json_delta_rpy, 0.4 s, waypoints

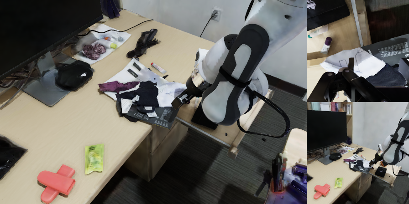R 477 -242 67, 39 -10 -91, 27 96 1, 73. Camera 238 341 763, 35 -57 -75, -85 -52 0

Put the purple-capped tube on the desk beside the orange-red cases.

{"arm": {"position": {"x": -34.5, "y": -111.1, "z": -55.6}, "rotation": {"roll": -0.9, "pitch": -9.5, "yaw": 8.3}, "grip": 0.84}}
